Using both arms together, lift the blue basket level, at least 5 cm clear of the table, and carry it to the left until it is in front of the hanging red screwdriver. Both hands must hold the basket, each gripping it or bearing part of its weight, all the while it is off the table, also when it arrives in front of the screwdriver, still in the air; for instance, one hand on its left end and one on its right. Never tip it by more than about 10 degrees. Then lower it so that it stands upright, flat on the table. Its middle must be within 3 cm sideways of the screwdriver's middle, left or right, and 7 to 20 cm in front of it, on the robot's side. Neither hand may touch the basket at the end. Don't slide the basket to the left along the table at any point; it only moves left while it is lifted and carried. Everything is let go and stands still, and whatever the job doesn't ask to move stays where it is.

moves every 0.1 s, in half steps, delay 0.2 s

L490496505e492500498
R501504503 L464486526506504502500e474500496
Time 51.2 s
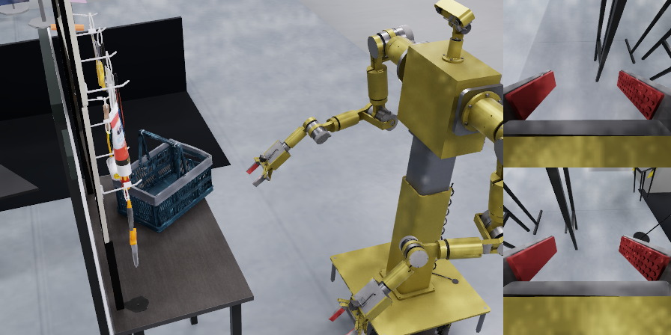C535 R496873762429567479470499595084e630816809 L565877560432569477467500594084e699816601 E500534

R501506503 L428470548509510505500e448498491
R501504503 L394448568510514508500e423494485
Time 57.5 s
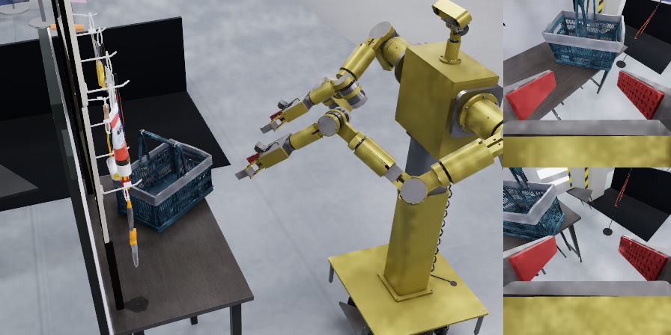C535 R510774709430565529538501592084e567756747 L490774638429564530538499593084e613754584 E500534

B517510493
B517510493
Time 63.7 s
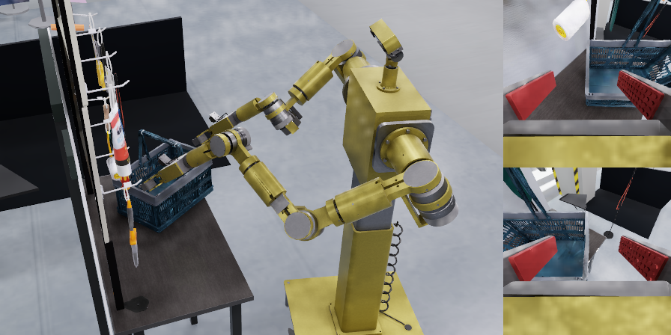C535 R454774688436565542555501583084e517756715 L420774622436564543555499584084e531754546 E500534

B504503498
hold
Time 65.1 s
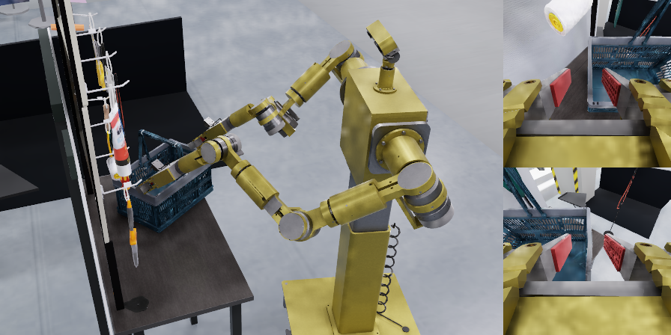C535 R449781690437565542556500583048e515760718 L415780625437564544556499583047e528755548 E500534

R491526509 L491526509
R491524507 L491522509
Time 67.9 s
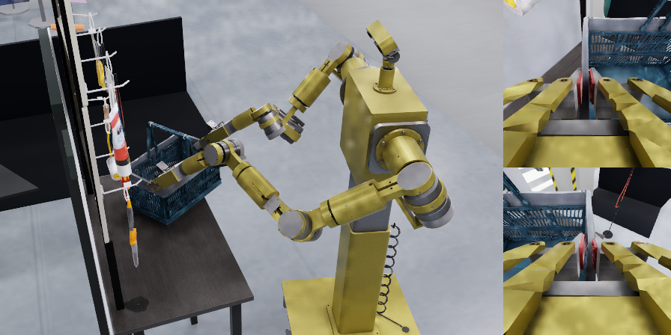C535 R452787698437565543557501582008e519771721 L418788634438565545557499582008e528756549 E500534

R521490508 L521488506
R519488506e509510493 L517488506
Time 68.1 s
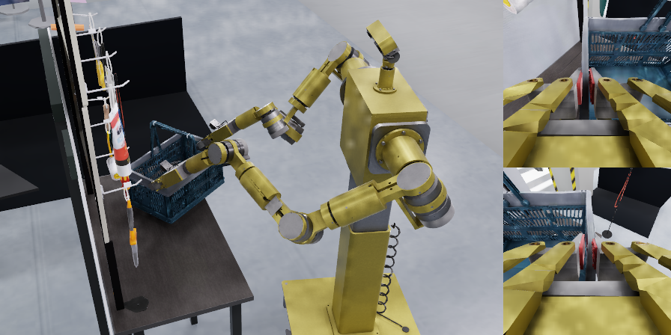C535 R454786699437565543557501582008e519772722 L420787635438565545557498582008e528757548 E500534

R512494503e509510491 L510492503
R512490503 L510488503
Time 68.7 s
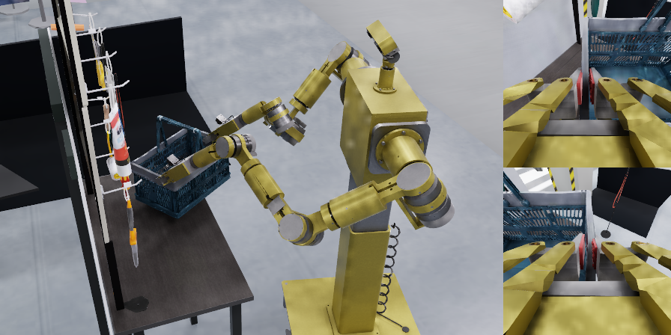C535 R459782700437565543557501582008e520773720 L426783637438565545557498582008e528757548 E500534

R512476503 L510476505
R510480505 L508478503
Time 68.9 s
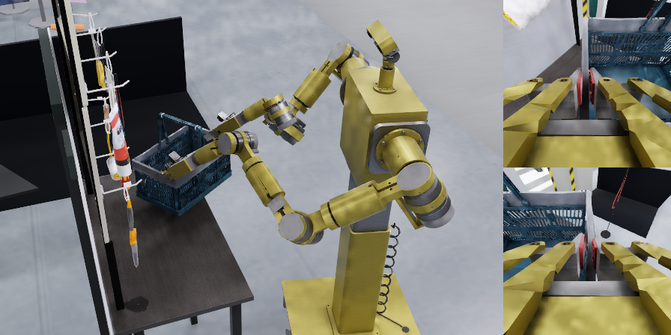C535 R461780701437565543557501582008e520772720 L427780638438565545557498582008e528757548 E500534

R508484503 L508482501
R504492500e505502492 L502490500
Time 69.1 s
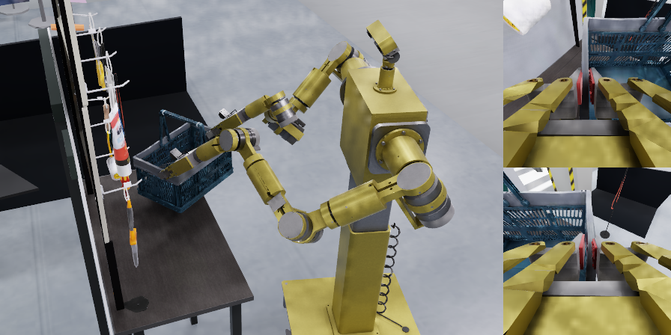C535 R462777701437565543557501582008e519770719 L428778638438565545557498582008e528756549 E500534

Re505506494 L498496500
hold
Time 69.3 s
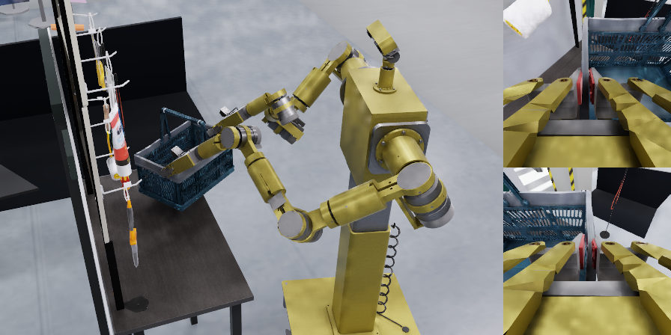C535 R462775702437564543556501583008e519770718 L429776638438564545557498582008e528756549 E500534

hold
hold
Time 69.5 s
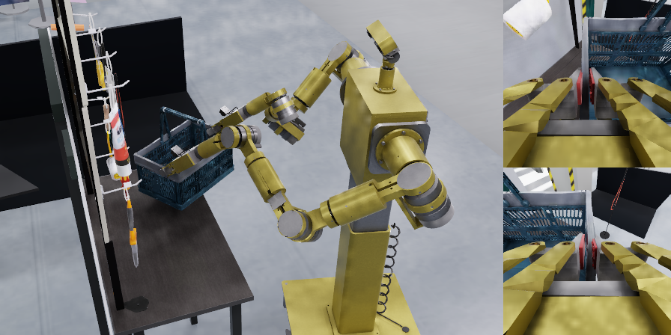C535 R462775702437564543557501582008e520770718 L429776638438565545557498582008e528755549 E500534

R498500498500496498492 L503500492500496500492
R497500494500494498492 L505500486
R493500489500492500492 L508500479500494500492
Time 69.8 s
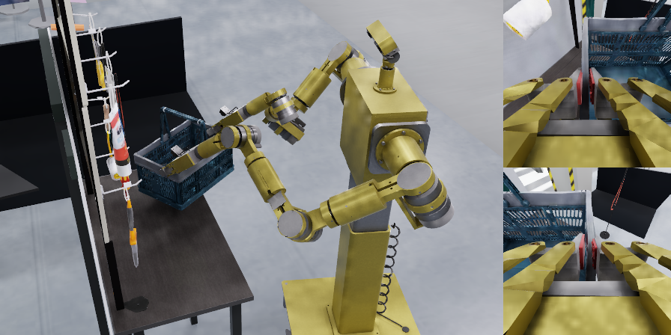C535 R462775702437565543556501583008e520770718 L429776638438565544557498582008e528756549 E500534

R491502487500490500492 L509500475500492502492
R491502487502492500492 L511502475500492500492
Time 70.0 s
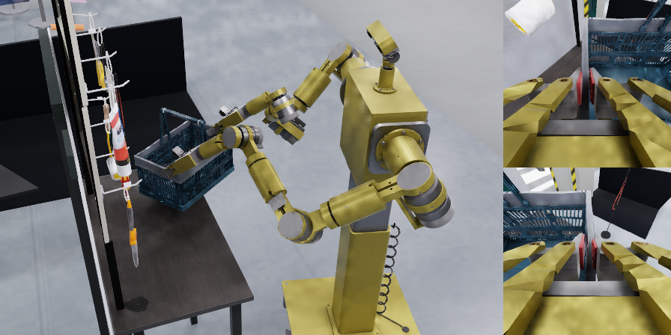C535 R462775700435565540553501584008e520770719 L430776636437565543555498584008e528757548 E500534

R492500485502492500492 L511502475498492500492
R492500485500490498492 L511498475500490502492
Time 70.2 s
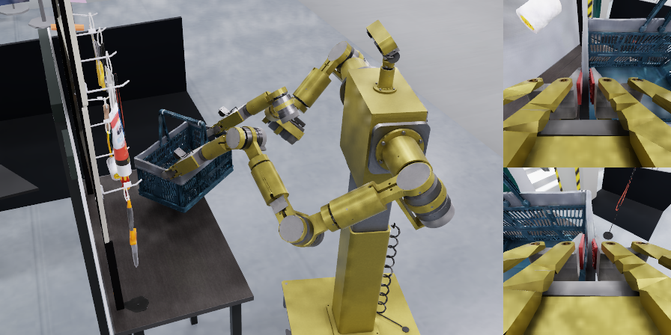C535 R461775699434565538551501586008e519770719 L431776634436564541552498585008e529758547 E500534

R491500487500490498492 L511500475500490500492
R492500485502490500492 L511500475500492500492
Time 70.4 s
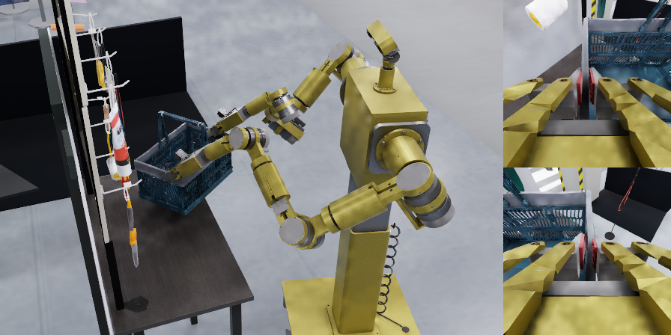C535 R460776697433565536549501587008e519770719 L432776631434565539549498587008e529759545 E500534

R490500485502490500492 L511500475500492500492e508520501
R490502485502490498492 L511500475500492500492e508520503
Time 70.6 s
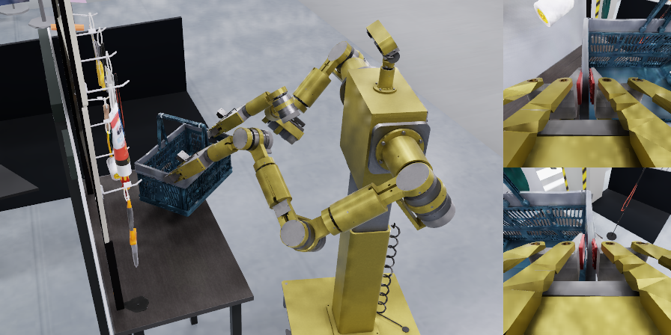C535 R459776696432565534546501589008e519770719 L434776628433565536546498589008e530760545 E500534

R492502485502490498492 L512502477500490500492
R490500485502490500492 L512500477500490500492
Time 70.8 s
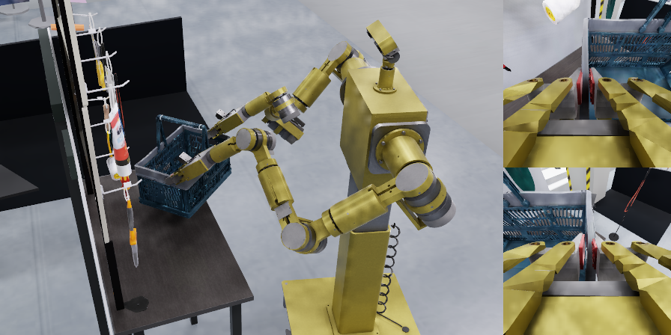C535 R458776694431565532543501590008e519770720 L435776626432565534544498590008e530762545 E500534

R490500485502490500492 L510500477500492500492
R490500483502490498492 L513500475500490500492
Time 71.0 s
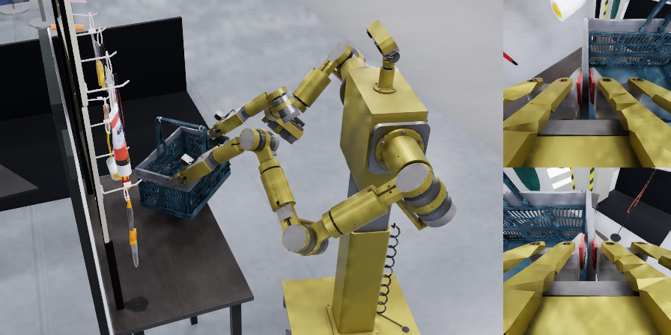C535 R457776692430565529539501592008e519770720 L436776623431565531540499592008e531764544 E500534

R490500483500490498492 L513500475500490500492
R490500483500490500492 L512500477500492500492
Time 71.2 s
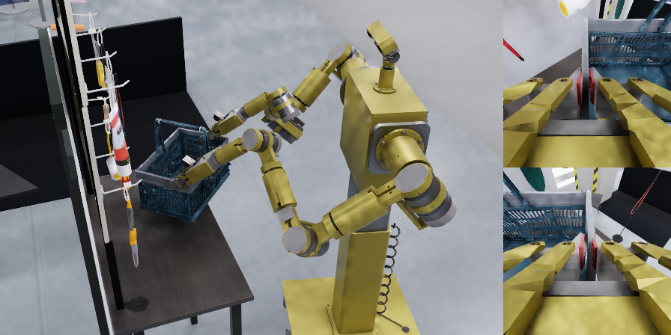C535 R456776690429565527536501593008e519770720 L437776620430565529537499593008e531765544 E500534

R490500483502490500492 L512500477500492502492e508520505
R490500483502490500492 L513500475500490502492e509522509
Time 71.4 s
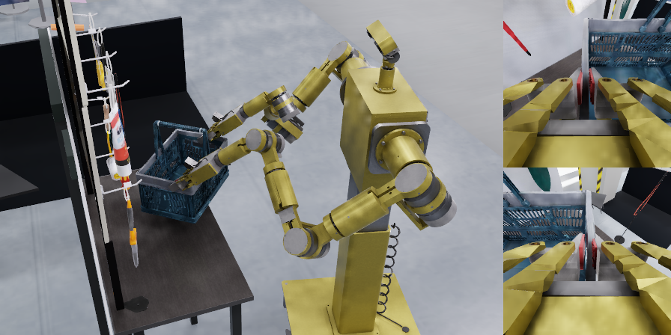C535 R454776687428565523532501595008e518770721 L439776617429565526533498595008e532766543 E500534

R490500483502490500492 L512502477500490500492
R488502483500490500492 L512500477500490500492
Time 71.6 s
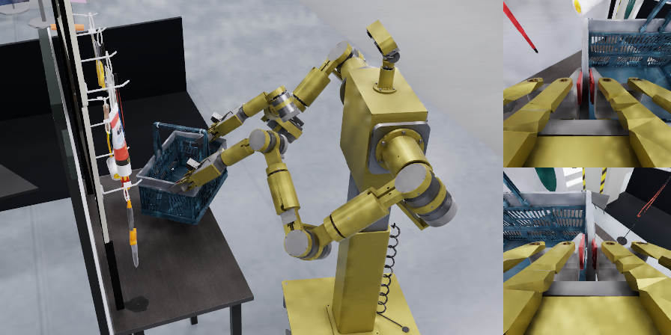C535 R453776686427565522529501596008e518770721 L440776615427564524530499595008e533767543 E500534

R488502481500488500492 L512500477500490500492
R490500481502488498492 L512500477500490500492
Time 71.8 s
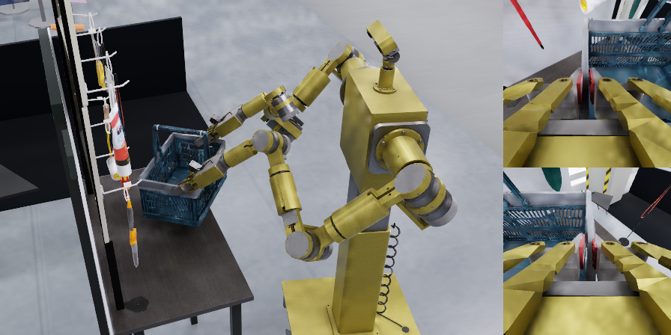C535 R452776683426565518525501597008e518770722 L442776612426565520525499597008e533769544 E500534

R488500481502490498492 L514500477500490500492
R488500479502490500492 L514500477500490500492
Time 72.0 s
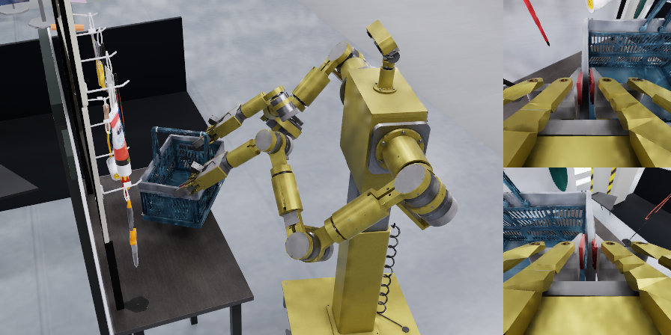C535 R451776681426565516522501598008e518770722 L443776610426565518523499597008e534769544 E500534

R488500481502490500492 L512500477500490500492e507518511
R488500481500488500492 L512500477502490500492e509518515
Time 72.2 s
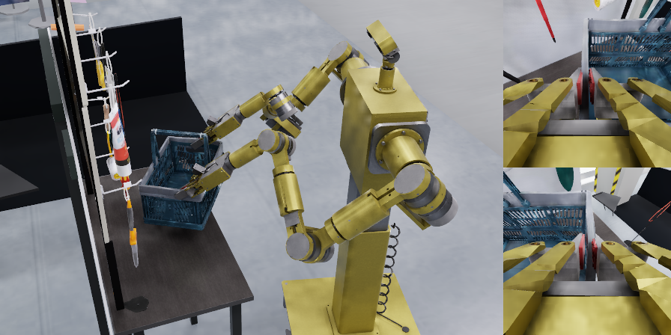C535 R450776679425565513518501598008e518769723 L445776607425565515519499598008e534770544 E500534

R488500479500488500492 L514500477502490500492
R488502479502490500492 L514500477500490500492
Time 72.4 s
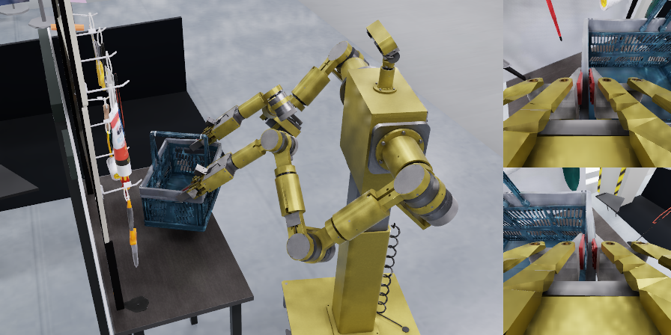C535 R448776676425565510514501599008e517769723 L446776605425565512515499599008e535772545 E500534

R488502479502490500492 L514500479500490500492
R486500476502488500492 L514500479500490500492
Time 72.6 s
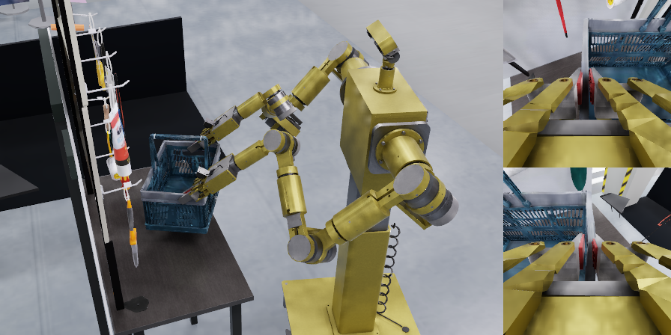C535 R447776674424565506510501600009e517769724 L448776602424565509511499599008e535773545 E500534

R486500476502488500492 L512500477500488500492
R488500479502488500492 L512500477502488500492e507514513
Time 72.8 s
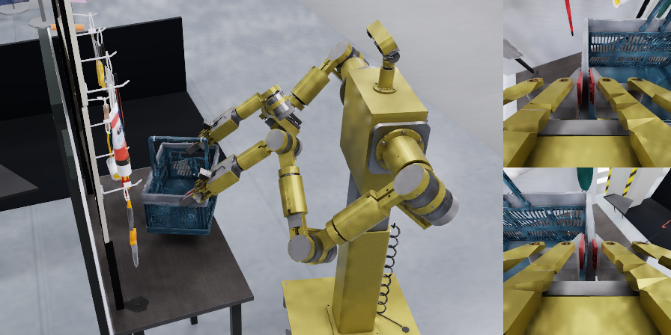C535 R446776671424565504506501600008e517769724 L449776599424565506507499600008e535773546 E500534

R488500479502488500492 L514500479502490500492e509516515
R488500477502490500492 L514502481502490500492
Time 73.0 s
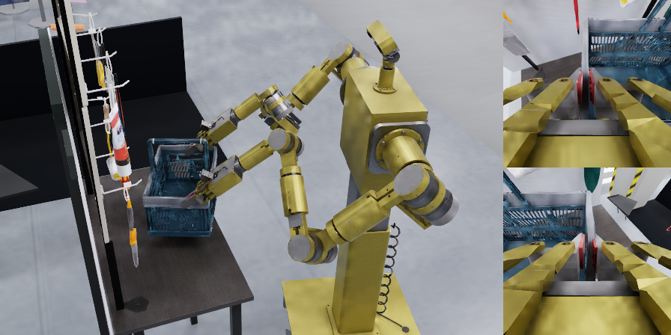C535 R444776668424565500501501600008e516769725 L451776596424565502502500600008e536774547 E500534

R488500477502490500492 L512500481500490500492
R488500477500488500492 L514500479500490500492
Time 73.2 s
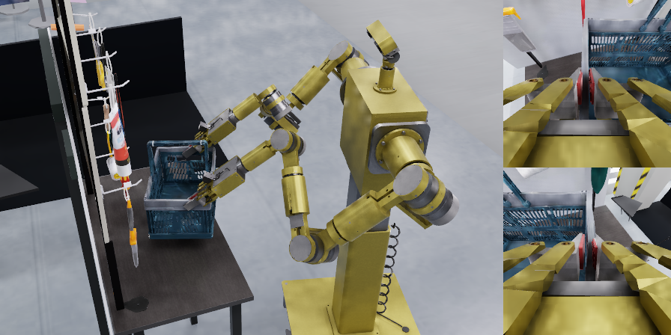C535 R443776666424565498498501600008e516768725 L452776595424565500499499600008e536775548 E500534

R488500479500490500492 L512500481500490500492
R488500477502490500492 L512500481500490500492
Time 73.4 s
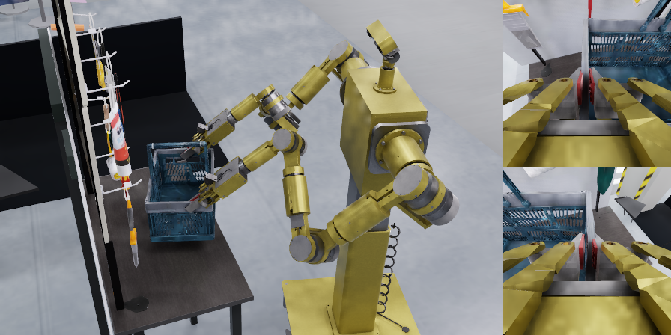C535 R442776663424565495494501600008e516768725 L454776592424565497495499600008e537776548 E500534

R487500474502490500492 L512498481502490500492
R488500477502490500492 L512500483502490500492
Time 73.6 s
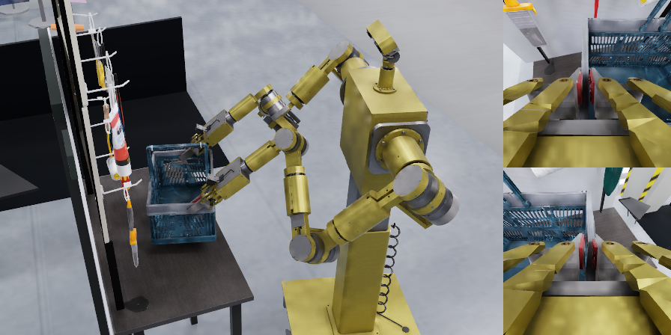C535 R440776660424565491489501599009e516767725 L455776590424565493491499600008e537776549 E500534

R488500479502490500492 L512500483500490500492e507510515
R488500477500490500492 L512500483500490500492e506510517
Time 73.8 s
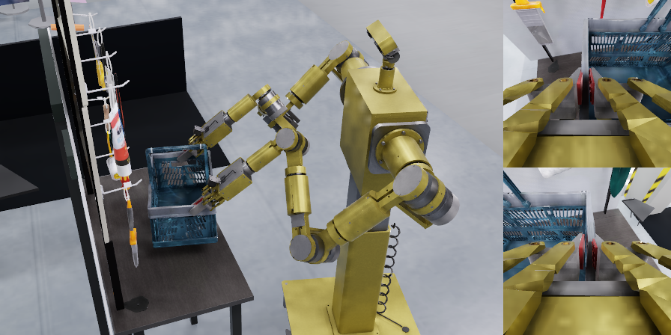C535 R439776657425565489486501599008e515767725 L457776588425565491487499599008e537776550 E500534

R488500477500490500492 L514502483500490500492
R488502477502490500492 L512500483500490500492
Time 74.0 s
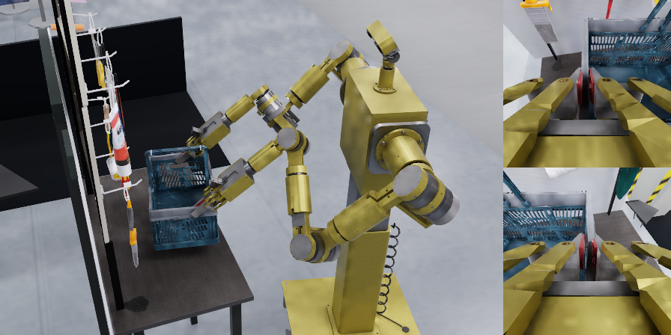C535 R438776654425565486482501598008e515766725 L458776586425565488483499599008e537777551 E500534

R488500477502490500492 L512500483500490500492
R490500477502490500492 L512500485502490502492
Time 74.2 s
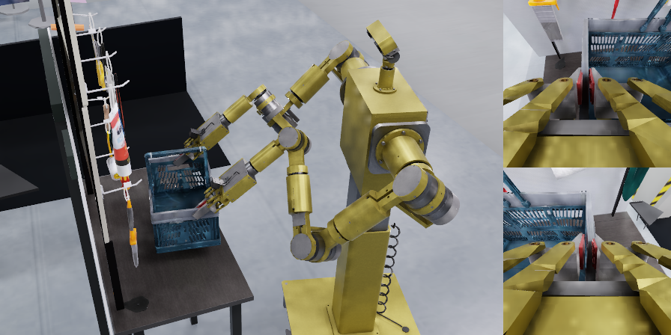C535 R437776652426565483479501598008e515765725 L460776584426565485479500598008e538777552 E500534

R490500477500490500492 L510500485502492502492
R488500477500490500492 L512500483500492500492
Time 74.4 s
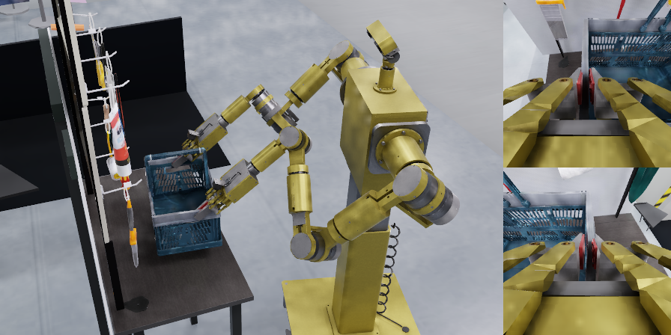C535 R435776649426565480475501597008e514765725 L461776582426565482476499597008e538777552 E500534

R488500477500490500492e491486505 L512500483500490500492
R490506477500492500492e493488505 L509506487500492500492
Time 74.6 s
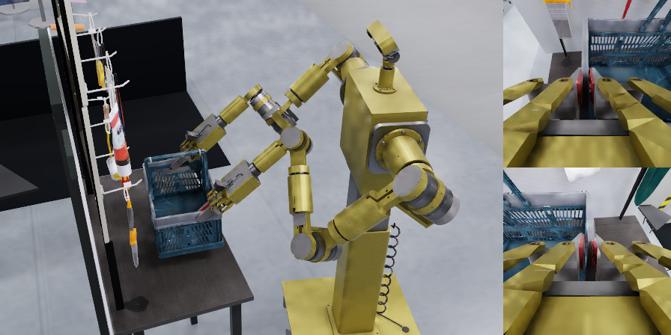C535 R435776647427565478472501596008e514764725 L462776581426565481473499596008e538778552 E500534

R490512481502492500492 L509512487500492500492
R492514481502492500492 L507514489500492500492
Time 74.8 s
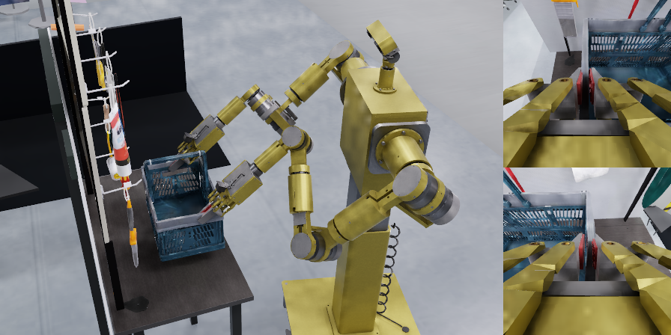C535 R433776644428565475469501595008e513763726 L463777579427565478470499595008e538778553 E500534

R495520489 L505520494e513520507
R498526496 L502526496e517526506
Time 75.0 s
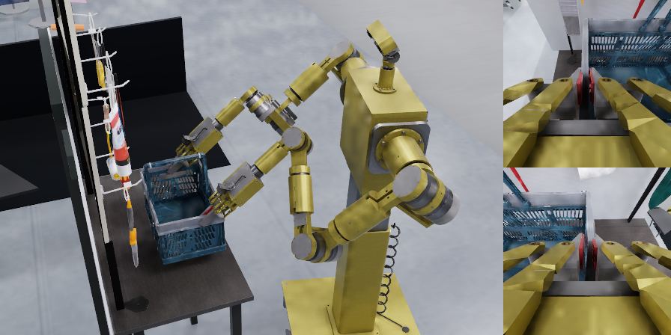C535 R432778641429565473465501594008e513763726 L464778577428565475467499594008e539779553 E500534

R500526498 L502528498
R500528500 L502528498
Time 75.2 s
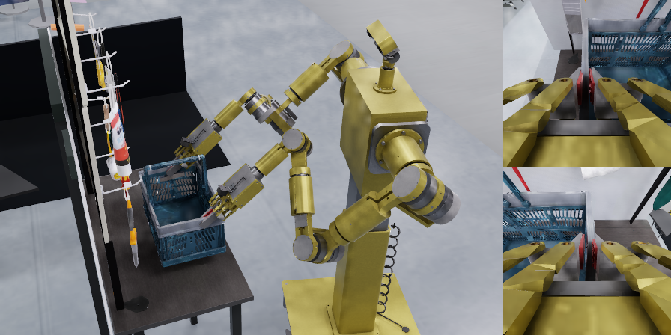C535 R432779641429565473465501594008e513763726 L464780577428564475466499594008e540781553 E500534

R500530500 L500528500
R500528500 L500528500
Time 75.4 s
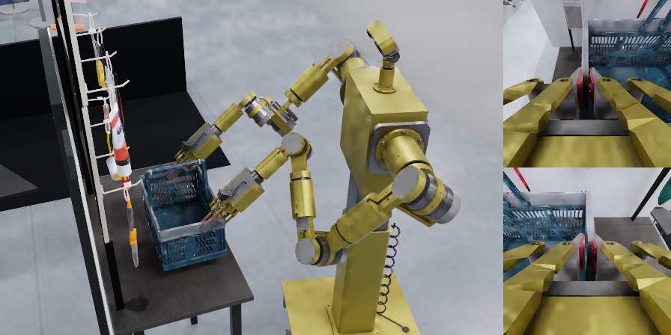C535 R432782641429565473465501594008e514765727 L464783576428565475466499594008e542783553 E500534

R500528500 L502528498
R500528502 L500528498e521526508
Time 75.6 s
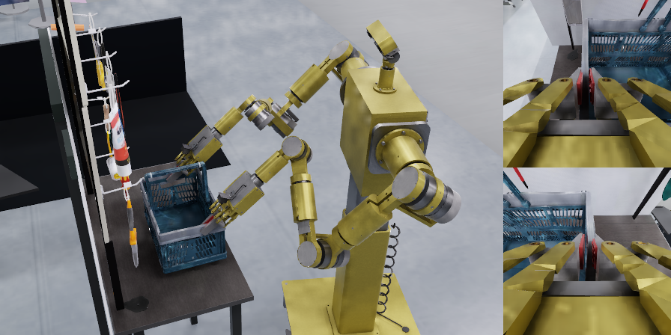C535 R432786641429565473465501594008e515767727 L464786577428565475466499594008e543785552 E500534

R502524500 L500524500e521524512
R502522500e514524497 L502524500
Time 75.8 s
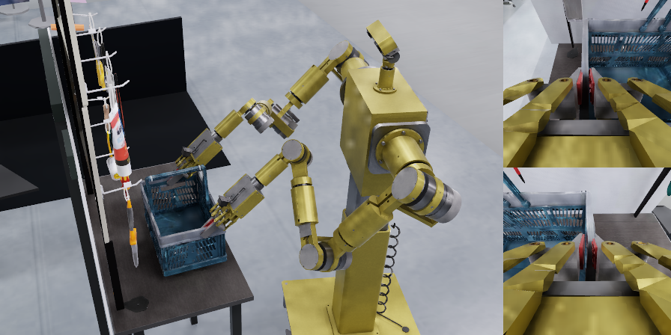C535 R432788640429565473465501594008e515768728 L464788576428564475466499594008e545787552 E500534

R500518502e515524495 L500516500
R500514500 L500512500
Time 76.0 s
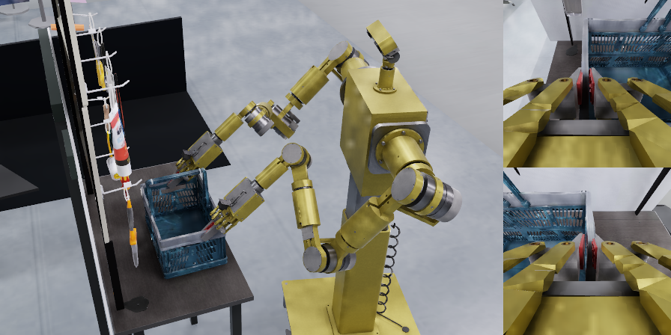C535 R432791641429565473465501594008e516771728 L464791577428565475466499594008e547790552 E500534

R500510500 L500508500
R500506500 L500506500e510512515
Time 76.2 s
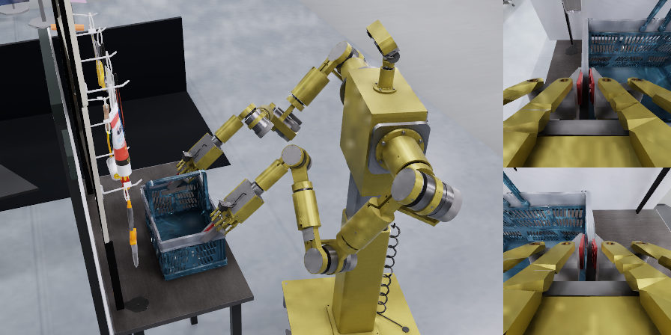C535 R432792641429565473465501594008e517772727 L464793577428565475466499594008e548790552 E500534

R500502500500498500527 L500504500500498500527e510510515
R500502500500498500527 L502504500500498500527
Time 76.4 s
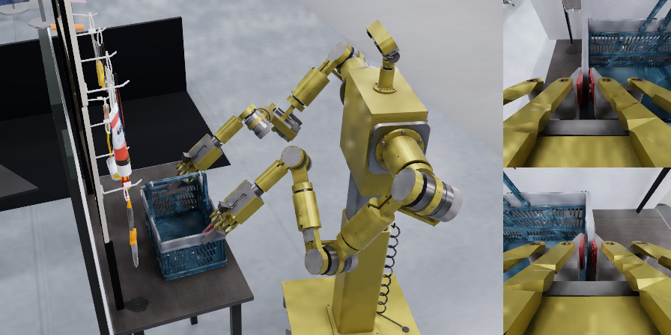C535 R432792641429565473465501594008e517772727 L464793576428564475466499594008e548791553 E500534

R500502500500500500523 L500500500500500500524
R500500500500500500506 L500500500500500500507
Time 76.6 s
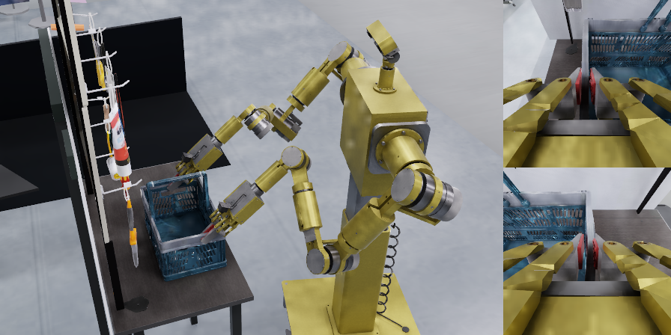C535 R432793641429565473465501593019e518773728 L464793577428564474465499594019e549792554 E500534

hold
hold
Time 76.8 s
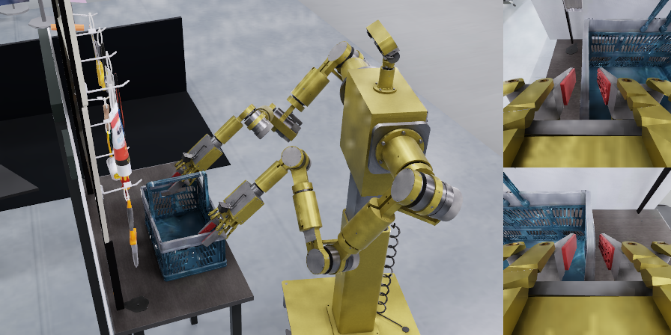C535 R432793641429565473464501593034e518773728 L464793577428564474465499594033e549792554 E500534

hold
R506490503500500500540 L506490501500500500540
R512480505500500500540 L510478503500500500540
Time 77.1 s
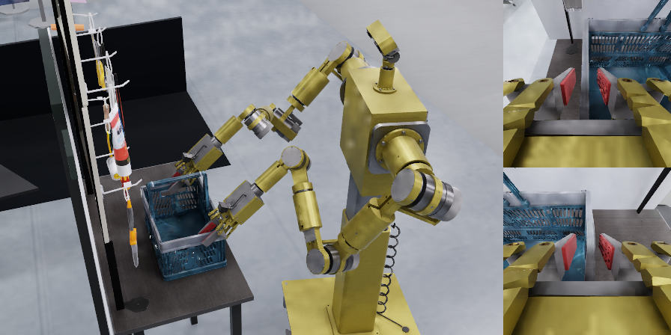C535 R432793641429565473464501593034e518773728 L464793577428564474465499594033e549792554 E500534

R512476503500500500537 L510474505500500500539
R510476503500500500518 L512476505500500500520
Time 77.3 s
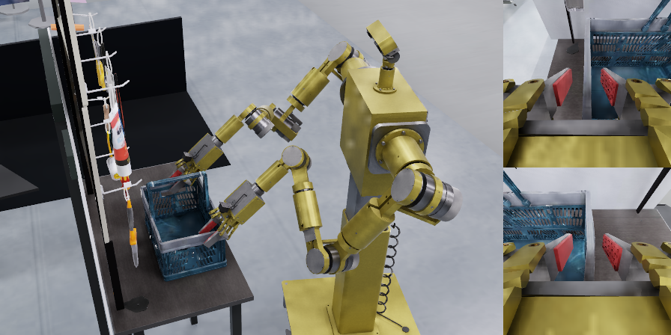C535 R433792641429565473465501594054e517772728 L465792576428565474465499594053e549791554 E500534

R510474503500500500507 L511476507502500500509
R510474503 L510476505
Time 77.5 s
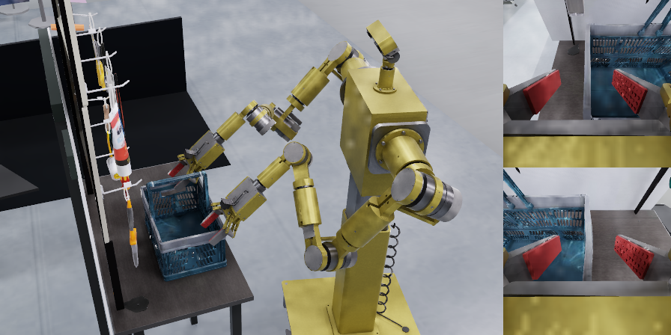C535 R434789642429565473465500594080e517772728 L467789577429565474465499594080e547790556 E500534

R512474501 L510474505
R512476503 L512474505
